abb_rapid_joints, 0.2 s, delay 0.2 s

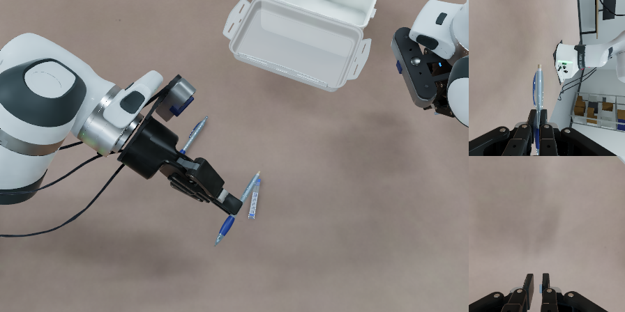R joints 39 7 -16 -145 -5 157 -76, 457 -360 81, 13 -4 -99, 97 23 11, 14. L joints 25 55 -77 -138 -48 164 40, 226 -5 162, -45 -80 -40, -24 -32 92, 8. Camera 0 -3 799, 43 -1 -90, 0 -100 1
T_ROB_R: MoveAbsJ [39.1,7.2,-16.5,-144.7,-4.9,156.6,-76.4], vmax, fine, tool0;
T_ROB_R: g_MoveTo 14.3;
T_ROB_L: MoveAbsJ [25.4,55.4,-77.5,-138.4,-48.0,163.5,40.4], vmax, fine, tool0;
T_ROB_L: g_MoveTo 8.0;

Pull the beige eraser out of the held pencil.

T_ROB_R: MoveAbsJ [44.1,-2.2,-15.8,-151.1,-25.3,156.9,-54.1], vmax, fine, tool0;
T_ROB_R: g_MoveTo 13.8;
T_ROB_L: MoveAbsJ [25.1,54.5,-77.4,-138.4,-48.0,163.4,40.0], vmax, fine, tool0;
T_ROB_L: g_MoveTo 0.4;
